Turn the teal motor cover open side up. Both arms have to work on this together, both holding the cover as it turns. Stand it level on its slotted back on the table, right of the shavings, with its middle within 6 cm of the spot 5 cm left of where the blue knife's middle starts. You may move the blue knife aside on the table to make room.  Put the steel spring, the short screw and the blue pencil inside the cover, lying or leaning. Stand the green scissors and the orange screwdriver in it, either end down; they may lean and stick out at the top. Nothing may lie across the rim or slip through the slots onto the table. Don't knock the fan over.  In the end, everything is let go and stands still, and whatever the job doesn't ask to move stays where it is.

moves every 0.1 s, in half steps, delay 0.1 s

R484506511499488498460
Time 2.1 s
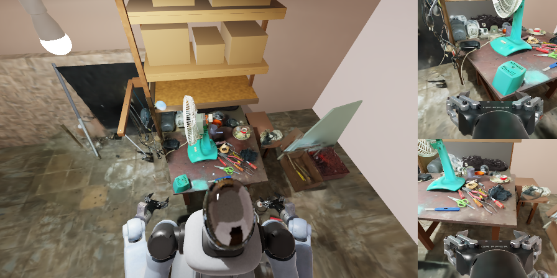C552 R597774356478557579597501526104e589735210 L432776355521559578597500475104e445738210

R469510522499476496460
R453518537499460496460e622494551
R441524547496450495468e649492578
R431532554494442493480
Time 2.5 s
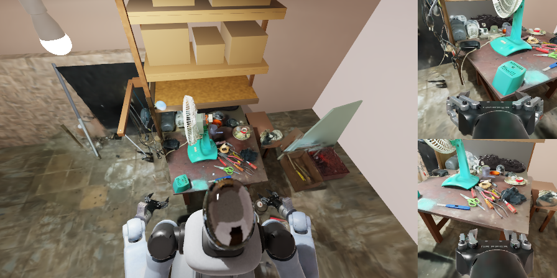C552 R589777361463558572589498546057e604735218 L432776355521559578597500475104e445738210

R424532558496438493490
R425532562496436493500
R427534562496436493500e617474688
R430532565497436490500e586476702
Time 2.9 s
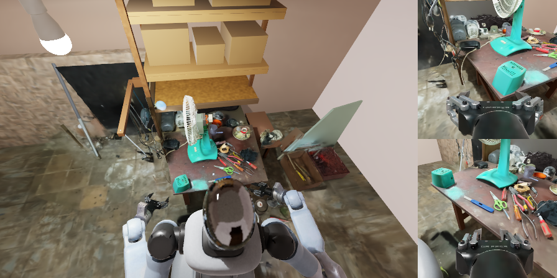C552 R572782373438562547558497581043e632735248 L432776355521559578597500475104e445738210

R431534563495436491500
R431532569495436491500
R430530573497438490500
R430522571498442494500
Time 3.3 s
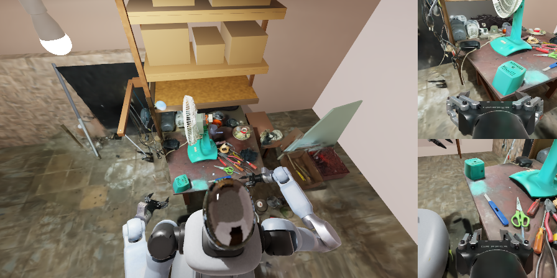C552 R557790384427568511513498599043e638736288 L432776355521559578597500475104e445738210

R436520565496448495500
R455518551496462495500e444480634
R466514539499470496500e462466603
R492512521499484496500
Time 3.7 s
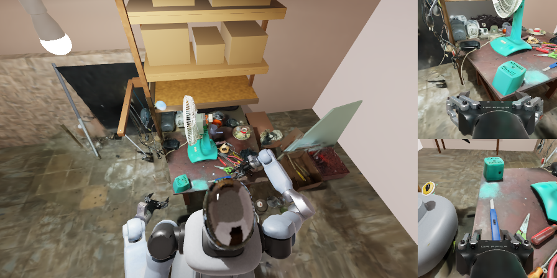C552 R544793394430570485478499598043e625739319 L432776355521559578597500475104e445738210

R494504508
R504504501
hold
hold
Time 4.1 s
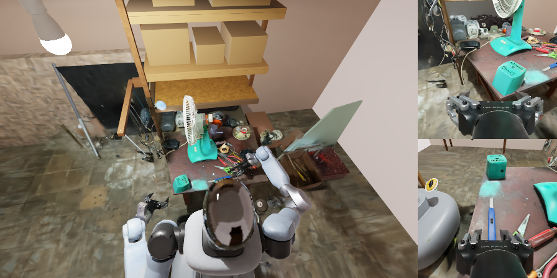C552 R543794396431570482474500597043e622737325 L432776355521559578597500475104e445738210

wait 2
R487508498
R474518497500502500500
R458530494e500494506
R453536491499502498500e500492508
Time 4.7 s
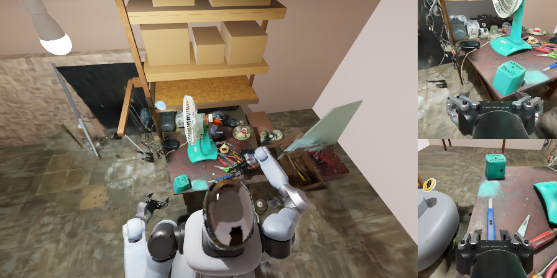C552 R539796396431570482475499597043e621737325 L432776355521559578597500475104e445738210

R464534492
R469530493
R477522492
R488516493e508486506
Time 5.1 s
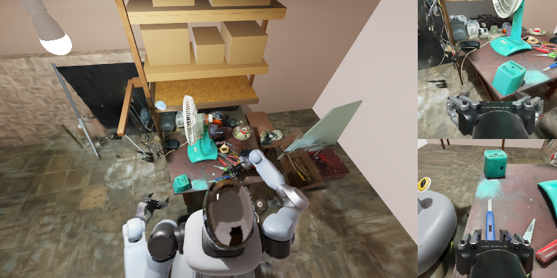C552 R532802395432571483475500597043e620737326 L432776355521559578597500475104e445738210

R496508499e512482507
R506504500
R503500503
hold
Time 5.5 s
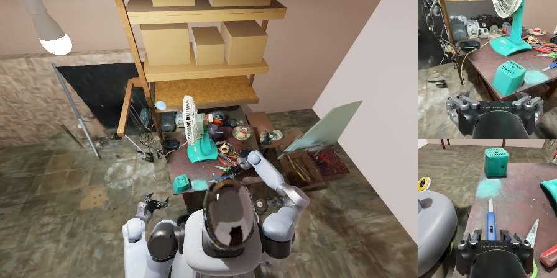C552 R531804394432571482475500597043e621736327 L432776355521559578597500475104e445738210

R501502502
R501506502
R502506499
R500504500e506494500
R500504500e504494501
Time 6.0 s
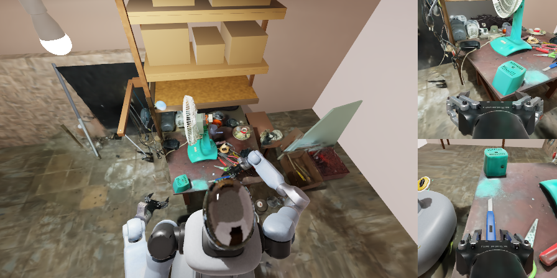C552 R531804394431571483475500597043e621736327 L432776355521559578597500475104e445738210

R504504499
R504504499
R504504499
R504504499
R504504499
R504504499500502500460
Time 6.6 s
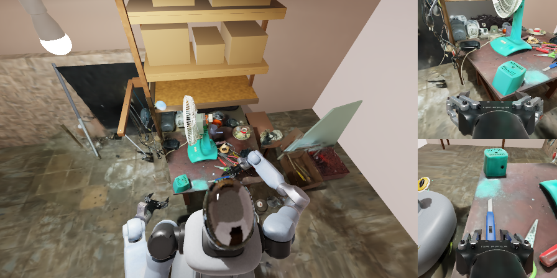C552 R531804394431571483475500597043e621735328 L432776355521559578597500475104e445738210

R502504499500502500460
R501504498500500500470
R501504496500498500480
R501504496500500500480
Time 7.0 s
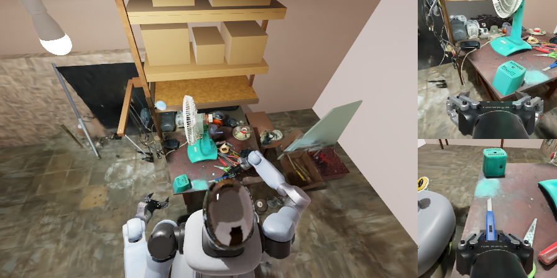C552 R531804395431570484476499597022e622735327 L432776355521559578597500475104e445738210

R499504496498500499480
R496488499
R490472501
R459462517501506502490
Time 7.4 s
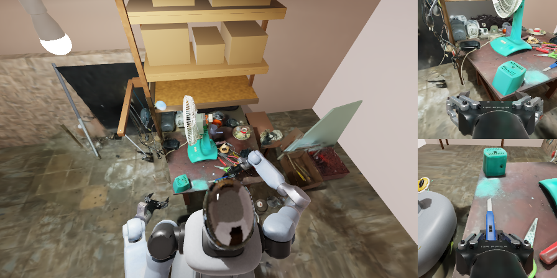C552 R531804394432571483476500597022e621735327 L432776355521559578597500475104e445738210

R434458530503514503490
R399468541503518503490e469504528
R383480548503520503490e450514536
R376488548501520504490
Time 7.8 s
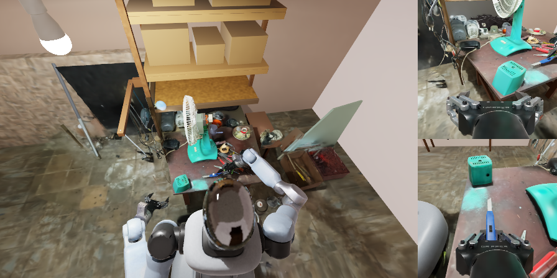C552 R518799401431571491488500599022e617736331 L432776355521559578597500475104e445738210

R381490548501522502490
R388492550501522502490
R392492549501520504490
R422504538501516502490
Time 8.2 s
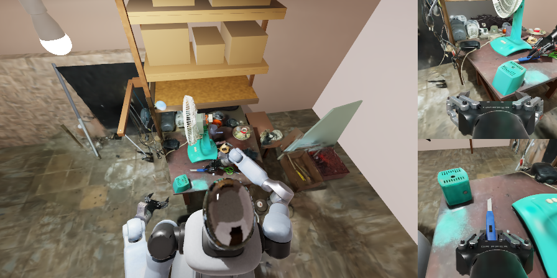C552 R494799411430571503504500600022e604740337 L432776355521559578597500475104e445738210

R445514525501510502490
R475520516
R489520505
R499510504
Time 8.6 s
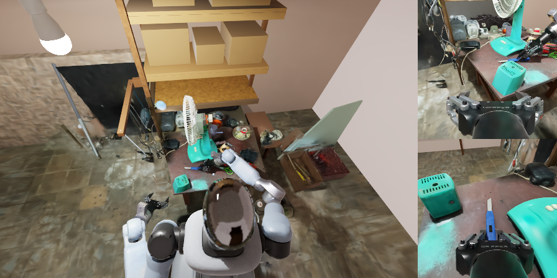C552 R486803415430571507510500599022e595743339 L432776355521559578597500475104e445738210

R494498500
R494498500
R494498500
R494498500
R496498499
R496498499
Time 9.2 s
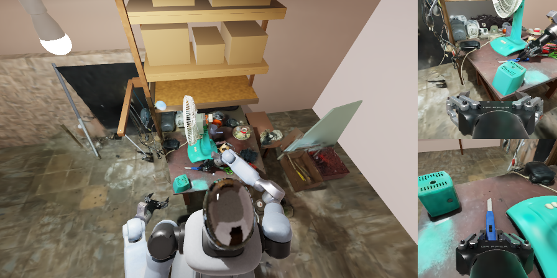C552 R485804415430571507510500599022e595743339 L432776355521559578597500475104e445738210

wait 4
R500498500500500500540
R500498500500500500540
R500498500500500500540
R501498502500500500526
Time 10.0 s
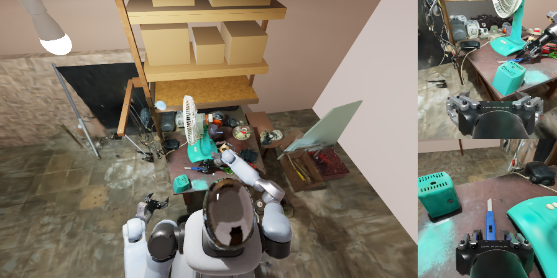C552 R485804415430571507510500599053e595743339 L432776355521559578597500475104e445738210

R501498502500500500512
R500498500500500500505
hold
hold
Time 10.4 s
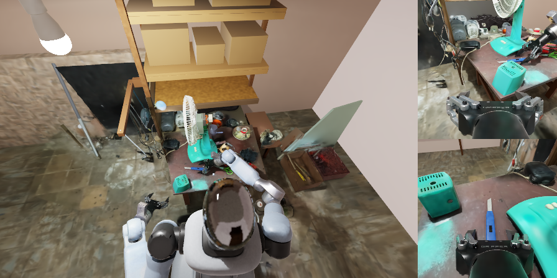C552 R485804415430571507510500599071e595743339 L432776355521559578597500475104e444738211

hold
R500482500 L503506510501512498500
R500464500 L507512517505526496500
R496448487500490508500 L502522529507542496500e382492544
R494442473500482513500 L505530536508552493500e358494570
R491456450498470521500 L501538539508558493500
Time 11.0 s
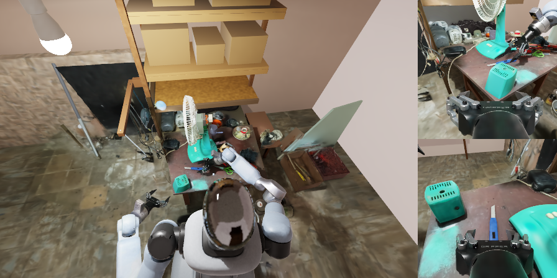C552 R484797412427568503505501600072e596742340 L435778359541554574588499452104e429738217

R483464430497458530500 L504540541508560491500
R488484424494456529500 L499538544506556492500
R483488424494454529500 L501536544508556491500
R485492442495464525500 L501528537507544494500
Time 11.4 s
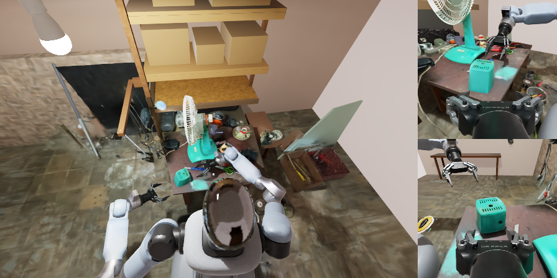C552 R480789397417551476473501596072e595741341 L438784366573546551558499418104e405739240

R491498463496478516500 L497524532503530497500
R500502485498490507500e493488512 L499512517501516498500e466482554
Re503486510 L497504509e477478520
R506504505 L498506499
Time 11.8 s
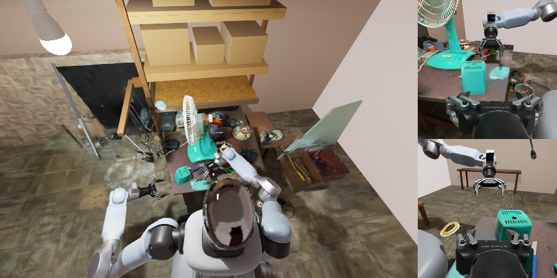C552 R478787389417542463459500591072e590741343 L438787372583542538541500409104e396738257

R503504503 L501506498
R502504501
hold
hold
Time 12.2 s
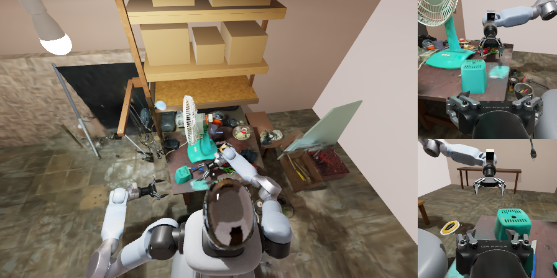C552 R478788390417542463459500591072e590740344 L438788371583543537541500409104e395737257

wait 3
R497498518502502493532 L505500515
R495494533505504488532 L507500531500496500500
R490486555509506481523 L515500556500494500500
R487488567511508476506e479442548 L521502569500494500500e489502547
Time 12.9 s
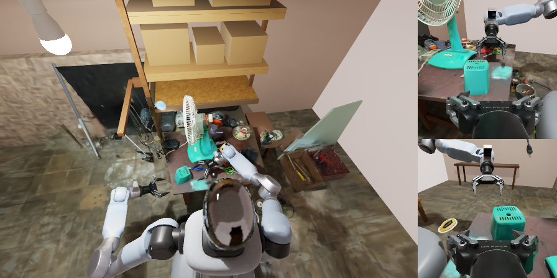C552 R479788394419548466461501592100e589737346 L439788376582543539543499410104e395738260

R477494557511506480500e473444544 L527504569502494499500e492504548
R475506541507504483500 L529510560
R464526513503502489500 L540518549500498500500
R457532494 L546518541
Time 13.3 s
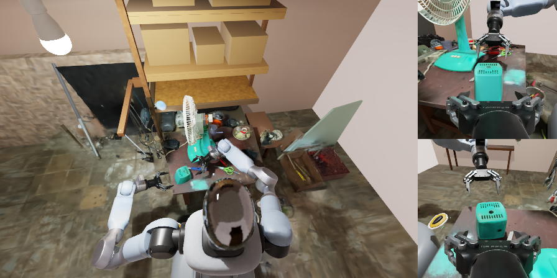C552 R474788404425560473466500594103e583730353 L444790389580542542546500411104e395741269

R457538484 L551522531
R457538482 L550522529
R467528487e478498504 L542518523
R478520488e487494506 L532514517
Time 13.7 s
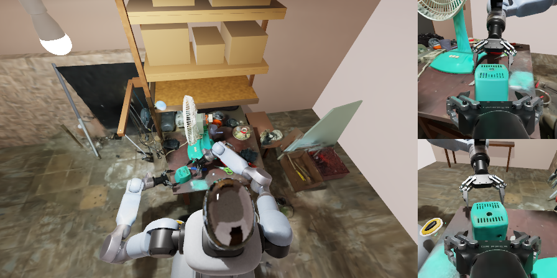C552 R466794403426561473466500594103e577731353 L453794394580542542547500412104e398746274

R493510498 L516506510
R496502499 L506502505
R496498499
R496498499
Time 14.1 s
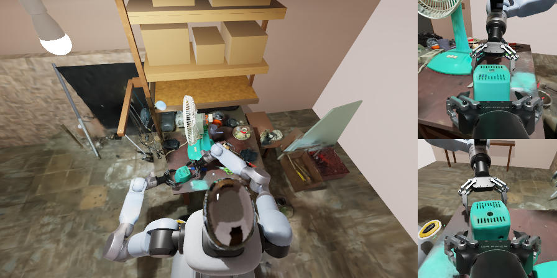C552 R464797401426562473466500594103e576730354 L457796396580542542546500411104e400748276

R495498497
R495498497
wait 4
R500500500500500500494 L500500500500500500494
R500500500500500500494 L500500500500500500494
R500500500500500500488 L500500500500500500488
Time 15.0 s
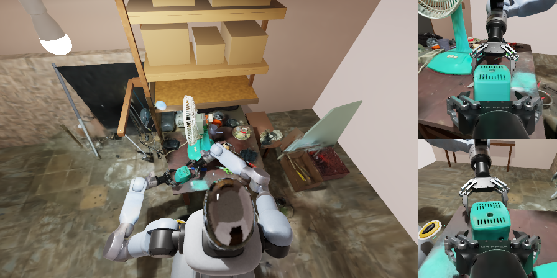C552 R463796401426561473466500594101e575730354 L457796397580542542547500411101e400748276

R500500500500500500488 L500500500500500500488
R500500500500500500488 L500500500500500500488
R500500500500500500488 L500500500500500500488
R501500502500500500488 L501500498500500500488
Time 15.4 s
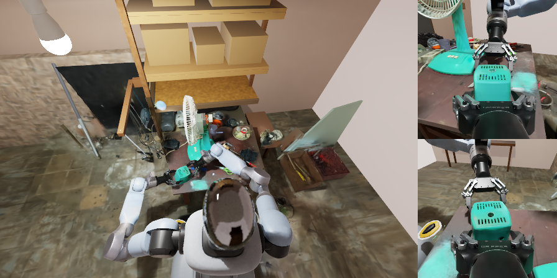C552 R463796401426561473465500594087e575730354 L457796397580542542547500412088e400748276

R501500502500500500488 L501500498500500500488
R501500502500500500494 L501500498500500500494
R501500502500500500494 L501500498500500500494
R501500502500500500494 L501500498500500500494
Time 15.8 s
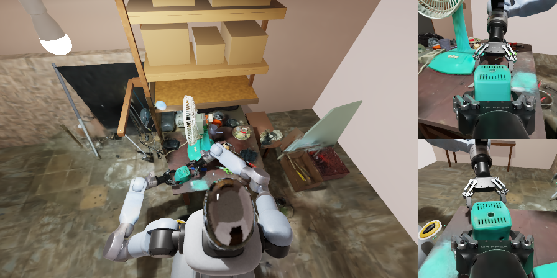C552 R463796401426561473465500594086e575730354 L457796397580542543547500412087e400748276

R501500502500502500504 L501500498500500500504
hold
hold
R501494502 L501494498
R500488500 L501488498
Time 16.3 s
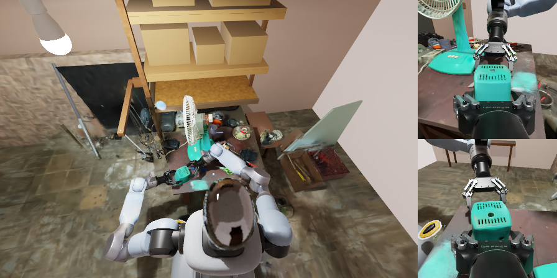C552 R463796401426562473465500594086e576730354 L457796397580542543547500412087e400748275

R504472499 L505474496
R506460498 L507462496
R511448497503502503500 L513450494502504501500
R515442493506504505500 L516444491504506501500
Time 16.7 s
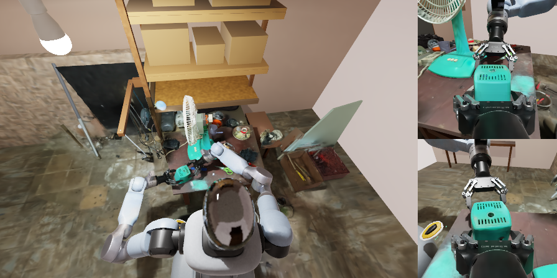C552 R464793400426562473466501594086e578729354 L457792396580543543547500412087e399746274

R522436489511506509500 L524438489512506505500
R525434486516506512500 L527438486517508507500
R531434484524506518500 L533438484524510511500
R533434484529508520500 L535438483529510514500
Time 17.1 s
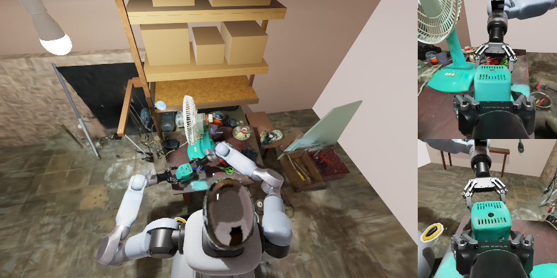C552 R469781398422559480470493595086e592729351 L462781394580542543544508410087e396743272

R540438480536508523500 L542442481536510516500
R540440480541506525500 L542446481541510517500
R544448479546504528500 L546456480545510518500
R546456478550504529500 L547464482549510519500e522516462
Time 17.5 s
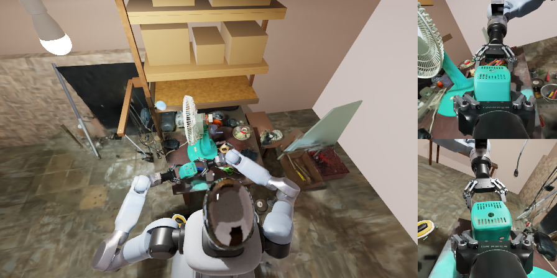C552 R477769395412547501480460589086e613732337 L470768391578539549533541415087e396742265

R547470477552504528500 L549480481553512517500e533526459
R547478477556504527500 L548488486557510516500
R547488477560504526500 L548498488560512518500
R549492477562504525500 L548502488562512517500
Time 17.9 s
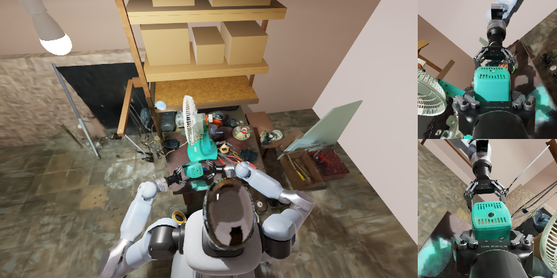C552 R487764393405524519494424565086e627735320 L480763389577527557518577439086e403747258

R548494479565506522500e517532418 L548504492565514514500
R548498479566508520500e505536425 L547506496564516512500
R547498484567510515500 L545504503566516511500e508516527
R546498486569512513500 L543502506569516508500e461488551
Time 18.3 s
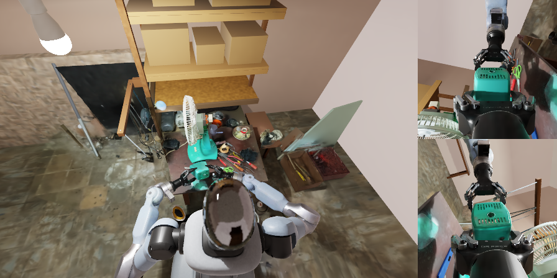C552 R498762390405497530509402519086e630741306 L490762387582508557503598482086e415756256

R541502490570508510500 L543504504576524509500e469498576
R542506494569504506500 L545508505580528509500e484510601
R540504501570498498500 L545506510583534511500e480502634
R539506505570492491500 L545506511584540514500e478492657
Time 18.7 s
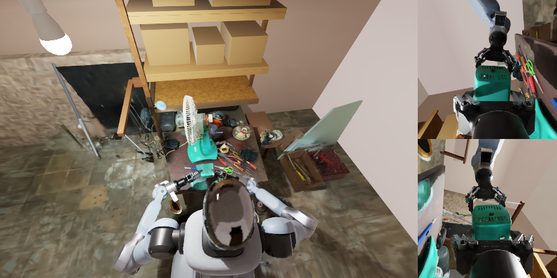C552 R507761389407475526515407465086e627745302 L499762387589488544498595530086e411756269

R534508511571486485500 L540508515579540520500e488484660
R531514512569482479500 L535510521568536524500
R529524512567478472500 L532516522562528527500
R527530515563476466500 L530520524559522530500
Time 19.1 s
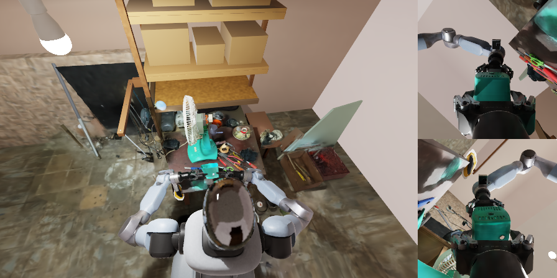C552 R515763390402479502512436424086e624742313 L507764388599488510501565576086e409753296

R524538516560474463500 L527528521555516536500
R522540516557474462500 L525530520553512536500e485462553
R519546515552476464500 L522534516546504536500e475464528
R519550513548478465500 L521540513543500539500
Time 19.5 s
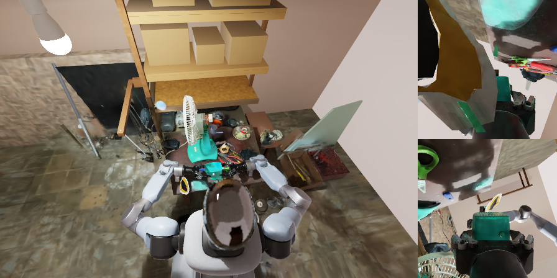C552 R521771393402509481516471406086e623734327 L513773392599513499497531595086e408748308

R516554510541480469500 L517542509534494536500
R511552509536480474500 L517540509528492531500
R506556507528482481500e487472533 L514544504520490523500
R504554505519486486500e485476532 L511544503513488517500
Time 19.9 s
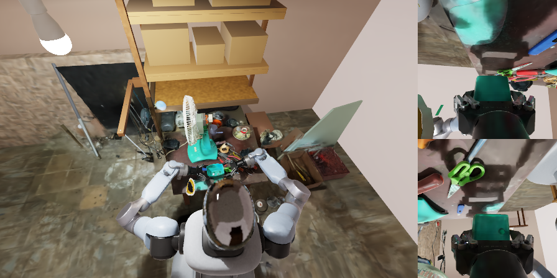C552 R525781396409534475524493403086e621729333 L516782394593536508488508599085e405745308

R501552502510488491500 L508542500507490508500
R498548501503490497500 L504538501503492503500e491492498
R498544499499494498500 L504532501502496499504e489488505
R495538497499496498500 L502528499
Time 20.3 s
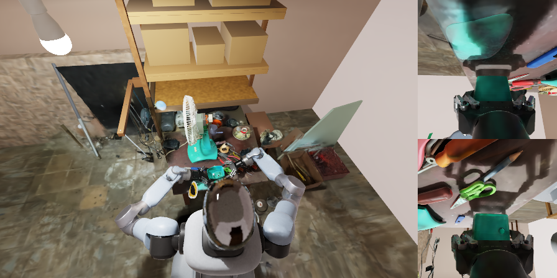C552 R526790398414542471532500405086e617726339 L517792395589542518480500598085e404745305

R495526497e488492514 L502516501
R497520497e493488512 L504508501
R497512497 L504500501
R496510495 Le493492506
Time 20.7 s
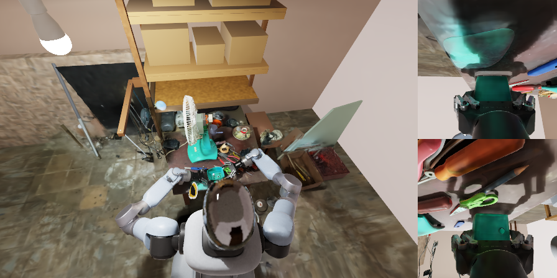C552 R526795398415542470534500406086e614726341 L517796395589542519479500598085e404745306

R494508493 Le493490506
R494506493
R494506493
R494506493
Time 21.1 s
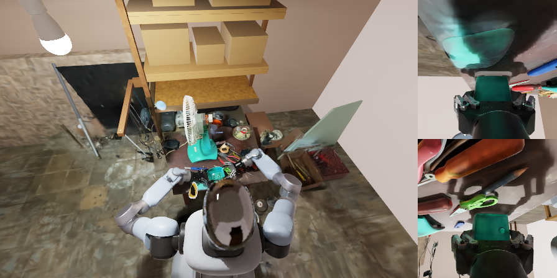C552 R526795398415543470534500406085e614726342 L517796395589542519479500598085e403744307

R494506493
R494506493
R494506493500500500519 L501498498500500500519
R494506493500500500519 L501498498500500500519
R496504495500500500514 L500498500500500500515
hold
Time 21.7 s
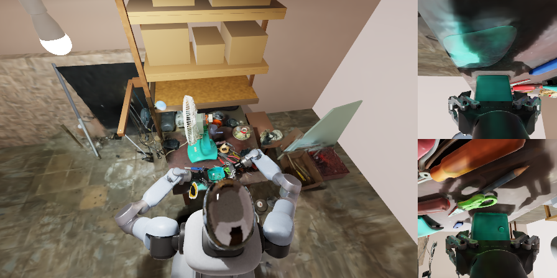C552 R525796397415543469534500406102e614726341 L518796395589542519479500598101e403744307

hold
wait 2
R514494506 L485494498
R528486510 L471486494
R546476522 L453476491
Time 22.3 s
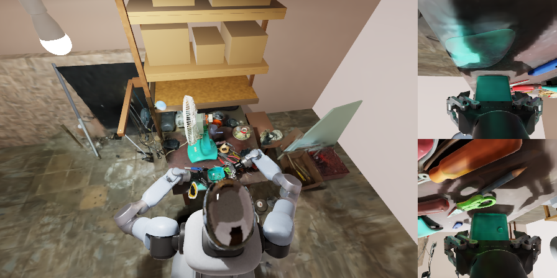C552 R526796397415543469534500406103e614726341 L516796395589542519479500598103e402743307

R556468527 L446470487
R550472527 L451474490
R543482518e502432533 L464480490
R525494507e497452526 L485488492
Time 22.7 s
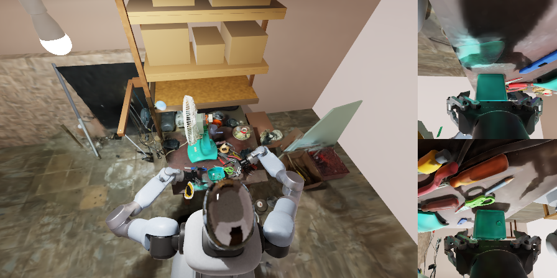C552 R536790401414541470533500406103e616720343 L505791393589542519479500598103e396738302

R516504506 L497496497
L503496497
L504498499
R496496501 L504498499
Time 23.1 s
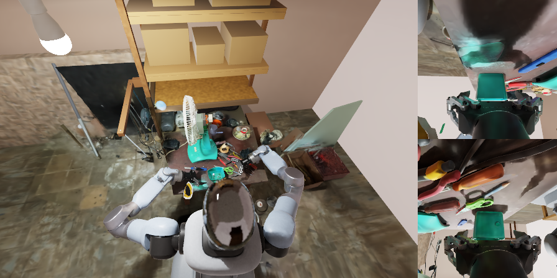C552 R539790402415543470533500406103e616715346 L504790392589542519479500598103e394737301

R496496501
hold
R514480506500500500460 L477488494
R533464513500500500460 L455476489
R559460524495516491460e535422500 L422462476501496502500
